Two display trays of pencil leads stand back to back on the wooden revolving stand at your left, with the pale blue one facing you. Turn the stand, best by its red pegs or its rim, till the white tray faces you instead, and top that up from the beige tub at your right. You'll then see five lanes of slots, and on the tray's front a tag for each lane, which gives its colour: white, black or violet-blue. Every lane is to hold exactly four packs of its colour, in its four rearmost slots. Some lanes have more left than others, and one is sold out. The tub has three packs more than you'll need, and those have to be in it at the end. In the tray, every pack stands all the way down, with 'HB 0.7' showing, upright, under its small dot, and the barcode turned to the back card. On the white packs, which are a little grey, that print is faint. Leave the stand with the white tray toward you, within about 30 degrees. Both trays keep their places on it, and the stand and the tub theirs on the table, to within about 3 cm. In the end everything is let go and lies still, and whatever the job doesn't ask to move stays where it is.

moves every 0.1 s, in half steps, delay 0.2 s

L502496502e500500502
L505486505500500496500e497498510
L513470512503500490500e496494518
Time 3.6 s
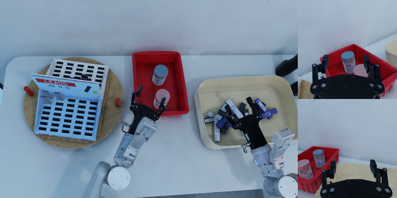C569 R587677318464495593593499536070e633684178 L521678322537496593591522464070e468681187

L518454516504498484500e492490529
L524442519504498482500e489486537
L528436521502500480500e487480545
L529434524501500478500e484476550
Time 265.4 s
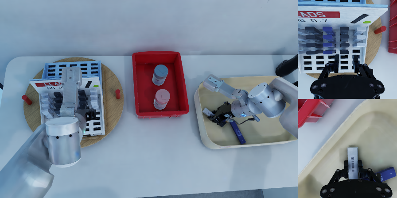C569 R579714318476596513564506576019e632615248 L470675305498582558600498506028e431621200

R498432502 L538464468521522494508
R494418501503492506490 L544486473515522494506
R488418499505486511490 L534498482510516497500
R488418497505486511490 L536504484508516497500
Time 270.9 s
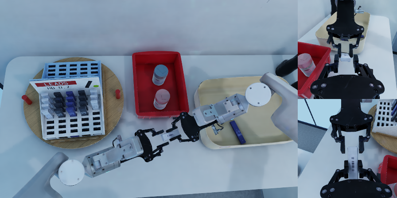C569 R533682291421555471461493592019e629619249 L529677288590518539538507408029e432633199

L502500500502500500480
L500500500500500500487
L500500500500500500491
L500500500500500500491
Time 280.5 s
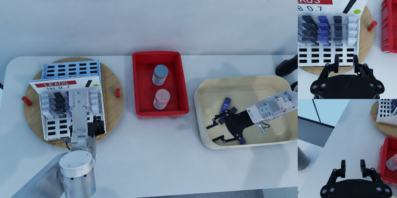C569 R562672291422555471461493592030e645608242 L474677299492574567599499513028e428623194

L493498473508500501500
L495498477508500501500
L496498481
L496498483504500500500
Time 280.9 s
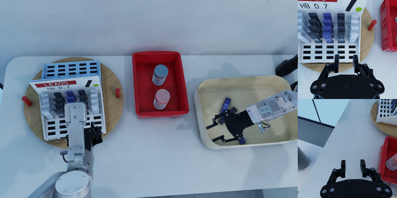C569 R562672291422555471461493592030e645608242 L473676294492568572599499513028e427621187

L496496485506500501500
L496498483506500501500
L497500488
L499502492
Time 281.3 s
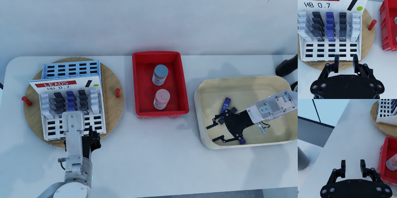C569 R562672291422555471461493592030e645608242 L472675291491565575599499512028e426620183

hold
hold
hold
hold
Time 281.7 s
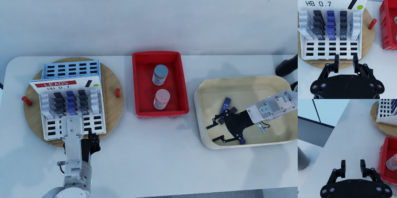C569 R562672291422555471461493592030e645608242 L472675290491565575599499512028e426620182

hold
hold
hold
hold
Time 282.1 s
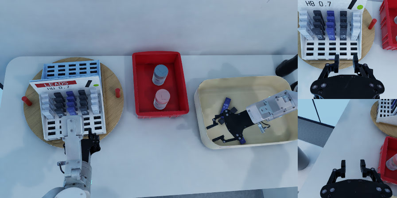C569 R562672291422555471461493592030e645608242 L472675290491565575599499512028e426620182

hold
hold
hold
hold
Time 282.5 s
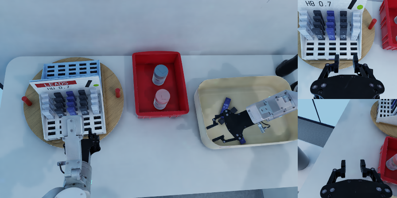C569 R562672291422555471461493592030e645608242 L472675290491565575599499512028e426620182

hold
hold
hold
hold
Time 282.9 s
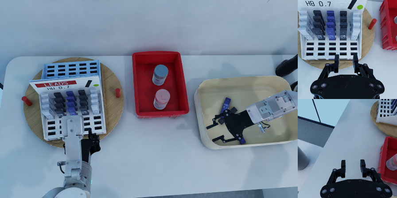C569 R562672291422555471461493592030e645608242 L472675290491565575599499512028e426620182

done
